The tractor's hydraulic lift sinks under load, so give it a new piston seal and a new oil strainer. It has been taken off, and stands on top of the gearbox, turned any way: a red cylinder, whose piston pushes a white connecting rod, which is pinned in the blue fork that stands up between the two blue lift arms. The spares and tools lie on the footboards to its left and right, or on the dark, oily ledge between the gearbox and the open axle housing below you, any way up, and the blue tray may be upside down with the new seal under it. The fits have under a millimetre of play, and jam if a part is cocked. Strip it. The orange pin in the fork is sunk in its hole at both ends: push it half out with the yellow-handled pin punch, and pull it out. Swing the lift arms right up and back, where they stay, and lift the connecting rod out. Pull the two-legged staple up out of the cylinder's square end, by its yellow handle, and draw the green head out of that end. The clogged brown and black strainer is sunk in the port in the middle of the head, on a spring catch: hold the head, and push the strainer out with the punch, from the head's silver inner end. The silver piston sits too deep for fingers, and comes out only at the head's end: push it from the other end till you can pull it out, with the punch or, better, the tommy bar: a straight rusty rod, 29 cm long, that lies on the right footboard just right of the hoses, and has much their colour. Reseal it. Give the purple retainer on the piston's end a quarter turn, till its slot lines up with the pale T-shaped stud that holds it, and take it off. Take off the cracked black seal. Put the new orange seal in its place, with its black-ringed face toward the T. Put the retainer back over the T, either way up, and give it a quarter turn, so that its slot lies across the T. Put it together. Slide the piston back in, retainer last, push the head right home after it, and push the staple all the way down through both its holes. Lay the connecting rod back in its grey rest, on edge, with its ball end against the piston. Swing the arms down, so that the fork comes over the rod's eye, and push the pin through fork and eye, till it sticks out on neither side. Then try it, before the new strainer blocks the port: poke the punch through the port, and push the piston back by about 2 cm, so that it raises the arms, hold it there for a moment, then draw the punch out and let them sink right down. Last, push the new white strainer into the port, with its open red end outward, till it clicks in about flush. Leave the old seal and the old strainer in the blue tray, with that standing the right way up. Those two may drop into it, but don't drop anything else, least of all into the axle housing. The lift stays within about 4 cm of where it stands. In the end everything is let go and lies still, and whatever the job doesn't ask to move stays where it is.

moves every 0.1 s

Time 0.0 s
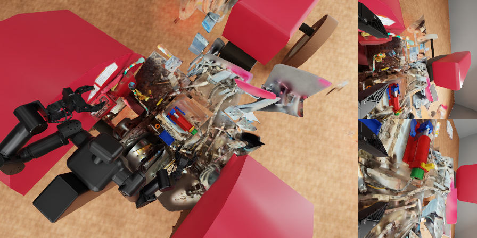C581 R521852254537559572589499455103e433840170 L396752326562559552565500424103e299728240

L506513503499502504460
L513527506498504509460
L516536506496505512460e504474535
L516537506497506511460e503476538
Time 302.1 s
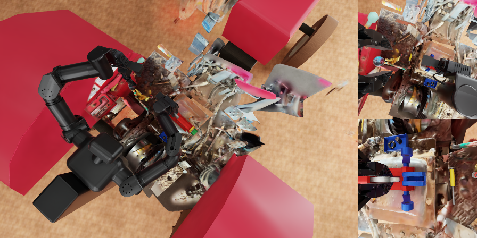C581 R494852315513598489569499572012e495769247 L436777354522597487458497409052e350717325

R499507500
R500500500
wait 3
R500501500500500500519
R500501500500500500519
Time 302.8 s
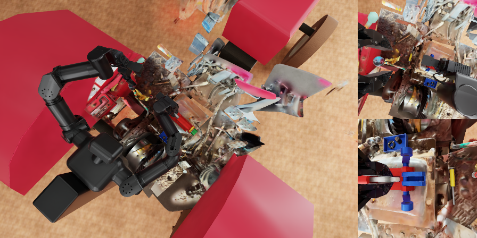C581 R494852315513598489569499572018e495770247 L436777354522597487458497409052e350717325

R500500500500500500516
R500500500500500500506
hold
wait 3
R498489501
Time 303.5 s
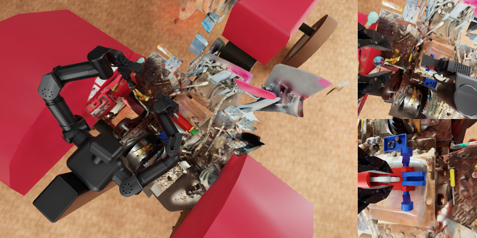C581 R494852315513598489569499572029e495770247 L436777354522597487458497409052e350717325

R497478503
R496472504
R496472504
R487477512501499500525
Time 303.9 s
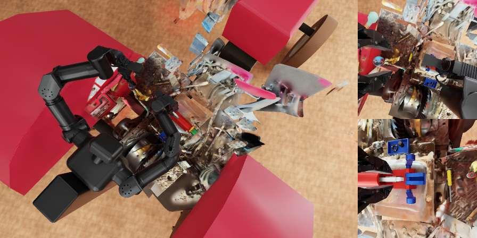C581 R493843315513598489569499572029e494764248 L436777354522597487458497409052e350717325

R478482520501499500525
R479488518501499501519
R479496520502498501507
R476504523502498501500
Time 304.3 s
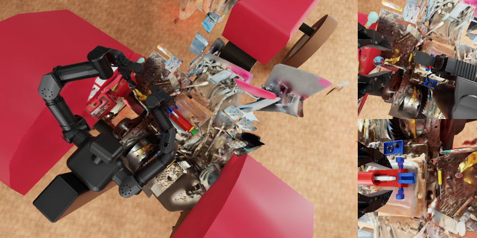C581 R484838324513599491568497574053e488762254 L436777354522597487458497409052e350717325

R477506521501498501500
R483514516502500501500
R487519514503501501500
R487520510502501502500
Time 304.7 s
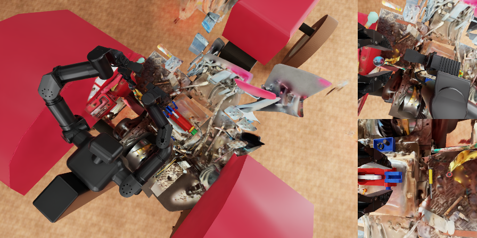C581 R478843331513599494567496574054e482767259 L436777354522597487458497409052e350717325

R493517504499501501500
R498515499497502500500
R500515497497501500500
R500513497498501500500
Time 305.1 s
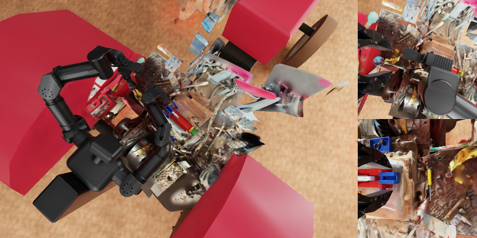C581 R477848331513599492568497573054e480770261 L436777354522597487458497409052e350717325

R500510498498501499500
R499508499
R499507498498500500500
R501507498
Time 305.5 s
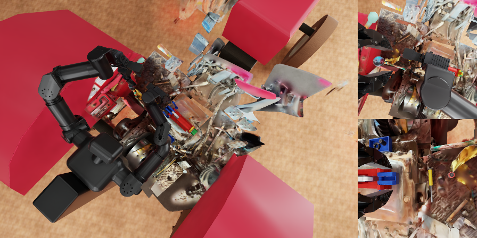C581 R478851330513599490569498573054e479771262 L436777354522597487458497409052e350717325

R500507499498501500500
R500507499
R499505499
R499503499
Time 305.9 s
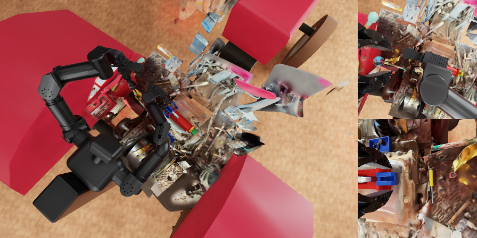C581 R478853330513598488569499572054e478773263 L436777354522597487458497409052e350717325

hold
hold
R501512498
R502523496
R502528494
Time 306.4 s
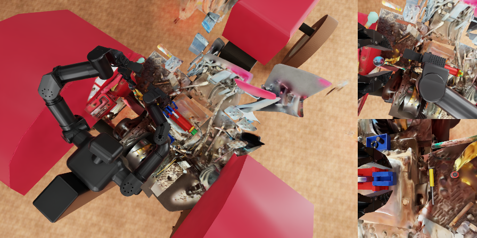C581 R478859329514598488569499572054e478776263 L436777354522597487458497409052e350717325

R503528495
R502517497500501501479
R500507498500501501479
R500500500500500500485
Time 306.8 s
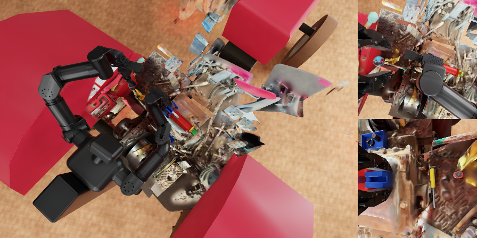C581 R479865328514598488569499572038e479780261 L436777354522597487458497409052e350717325

R500500500500500500495
R500500500500500500495
R500500500500500500495
R500500500500500500505
R500495500505500505500
R500490500509500510500
R500487500511501512500
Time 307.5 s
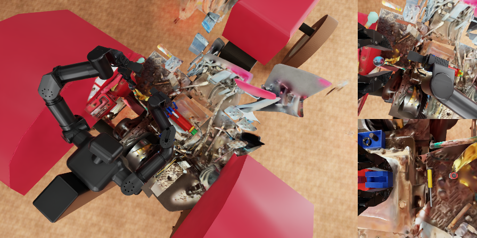C581 R479863328507600494569499572038e484780258 L436777354522597487458497409052e350717325

R501486500512501512500
R503486499512501512500
R504485498512501512500
R505486498512501512500
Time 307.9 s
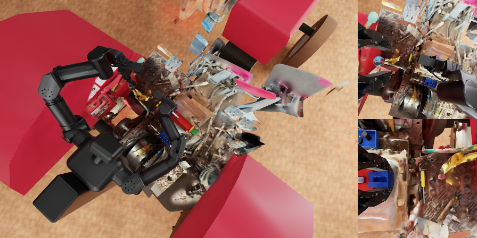C581 R479859328491599510569499572038e496784244 L436777354522597487458497409052e350717325

R506487497512501512500
R507488496512501512500
R508488495512501512500
R509489494511501511500e509521463
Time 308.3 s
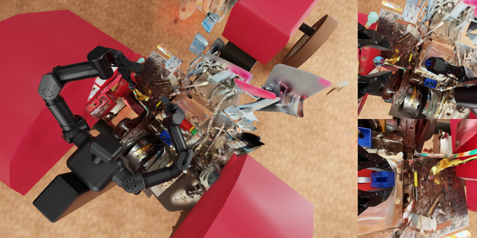C581 R481854326472592527569499573038e503791228 L436777354522597487458497409052e350717325

R510490494511501511500e506521464
R509493494511501511500
R509494494509501509500
R508496495507501507500
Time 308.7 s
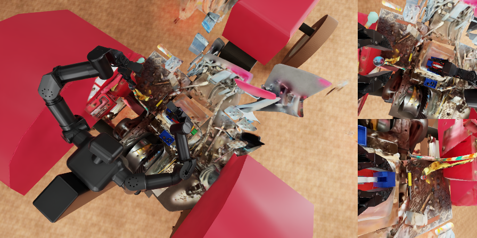C581 R483852324460583539569499573038e505797216 L436777354522597487458497409052e350717325

R506497497504501504500
R506498497503501504500
R507498496504501505500
R508498495505501506500
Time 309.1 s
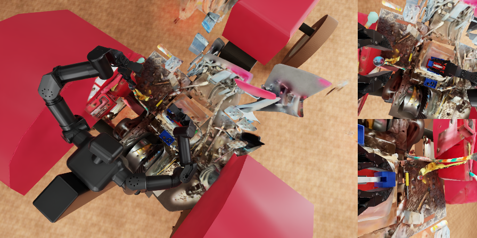C581 R484851323454577544569499573038e505800211 L436777354522597487458497409052e350717325

R508498495506501506500
R506498497503501504500
R505499498
R504499499
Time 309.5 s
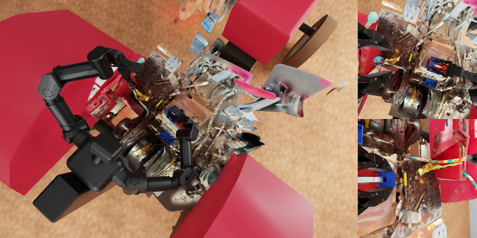C581 R485851322451574547569500573038e505801208 L436777354522597487458497409052e350717325

R503499499
R503499499
R503499500
R503499500
R503499499
R503499499
R503499500
R503499500
R503499499
R503499499
R503499500
R503499500
R503499499
R503499499
R503499500
R503499500
R503499499
R503499499
R503499500
R503499500
R503499499
R503499499
R503499500
R504499498502501502500
R506499497504501504500
R507499496505501505500
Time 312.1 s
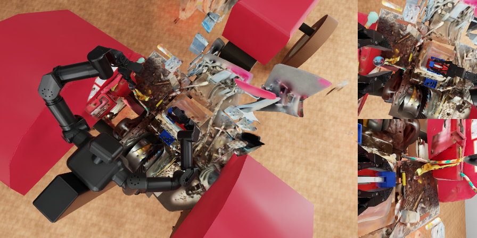C581 R485851321449570549569499573038e505802206 L436777354522597487458497409052e350717325

R507499495505501505500
R500500500500500500500
R500500500500500500500
hold
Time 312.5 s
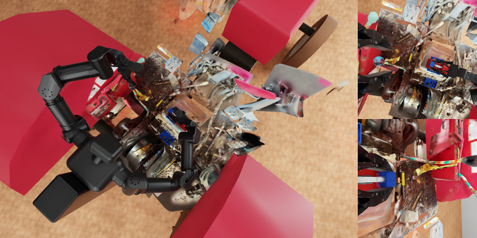C581 R486851321447568551569499573038e504803205 L436777354522597487458497409052e350717325

hold
hold
hold
R500500500500500500516
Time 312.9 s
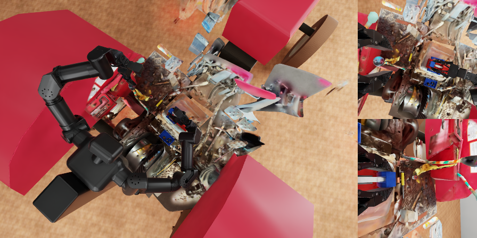C581 R486851321447567551569499573039e504803204 L436777354522597487458497409052e350717325

R500500500500500500516
R500500500500500500513
R500500500500500500505
hold
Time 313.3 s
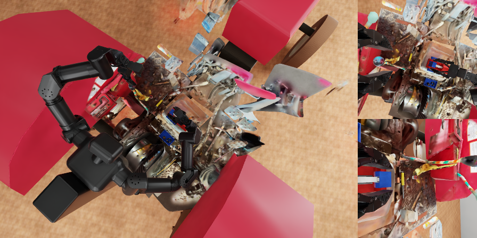C581 R486851321447567551569499573053e504803204 L436777354522597487458497409052e350717325

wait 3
R506492494
R512484488
R517479486
R517479487
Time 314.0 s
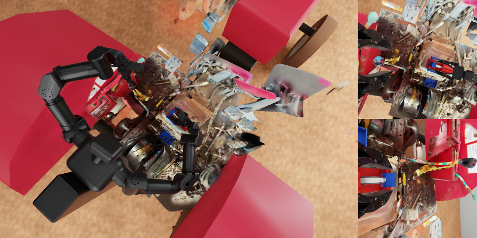C581 R490846316447567551569499573053e506800201 L436777354522597487458497409052e350717325

R517480491500495495475
R518480496500489490475
R519485499500487487481
R518489500499487487493
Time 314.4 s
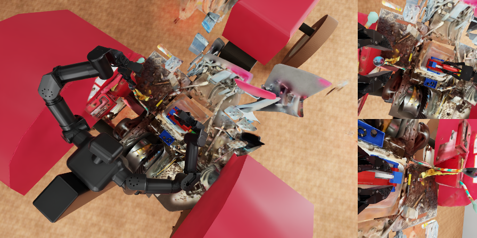C581 R497840314449575543556491582030e507795204 L436777354522597487458497409052e350717325

R518493499499487488500
R519494499499487488500
R519497498499487488500
R519497499499487488500
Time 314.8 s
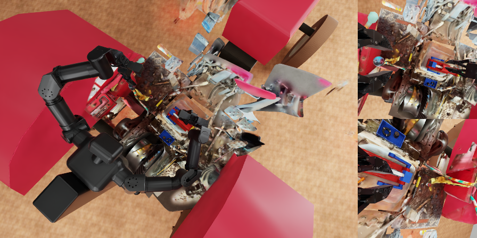C581 R505838312456584532537484592029e508791210 L436777354522597487458497409052e350717325

R519500499499487488500
R519501499499487488500
R519503499499487488500
R519504499499488488500
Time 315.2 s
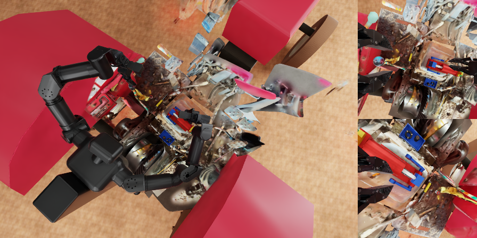C581 R512839311464590524518481597029e507789216 L436777354522597487458497409052e350717325

R519506498499488488500
R519508498499487488500
R519511498498487488500
R518512498498487488500
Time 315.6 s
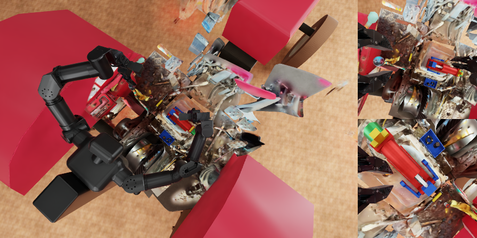C581 R521844310478596517493481598029e506786223 L436777354522597487458497409052e350717325

R518516499499487488500
R517518500499489489500e496491515
R511513499499493493500e498492511
R509510498498495495500
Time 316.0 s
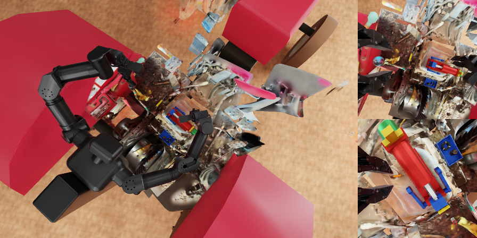C581 R526849310488598514478484596029e505784227 L436777354522597487458497409052e350717325

R507512500499496495500
R505512501499496496500
R504510500499496497500
R504508500500498497500
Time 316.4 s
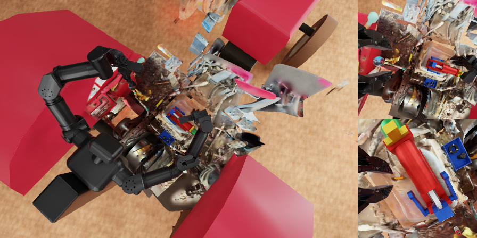C581 R528854310492599512472486595029e503785231 L436777354522597487458497409052e350717325

R503505500500498498500
R503505499499498498500
R503506500
R502505501500498498500
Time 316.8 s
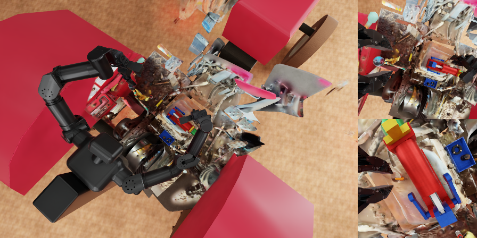C581 R529857310494599512469487594029e503785232 L436777354522597487458497409052e350717325

R503505500500498498500
R502503500
hold
hold
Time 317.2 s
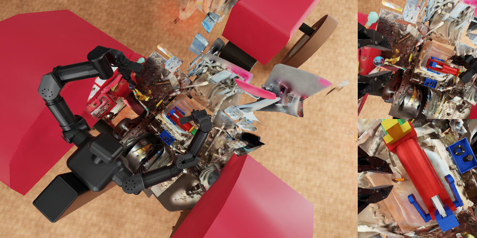C581 R530858310495599512468487594029e503785232 L436777354522597487458497409052e350717325

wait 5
R500508501
R499514501500501500500
R498516500
R498511499
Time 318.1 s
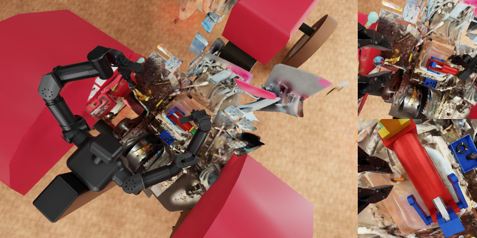C581 R530861311496599512468487594029e502786233 L436777354522597487458497409052e350717325

R499509500499501500500
R499509500
R499509500
R499509499
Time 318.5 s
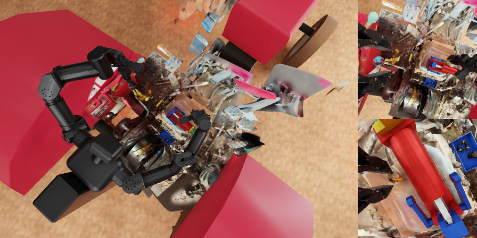C581 R530864311496599512469488594029e501787234 L436777354522597487458497409052e350717325

R499508500500501500500
R499508499
R499507499
R500506498
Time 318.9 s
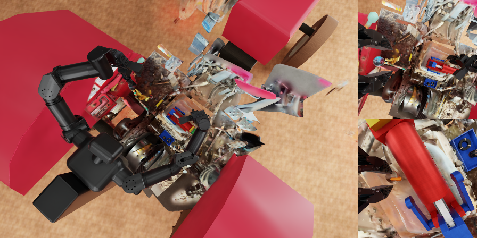C581 R529867311497599512470487595029e501788234 L436777354522597487458497409052e350717325

R500504499500501500472
R499503499500501500472
R500502499500500500481
R500501498499500501490
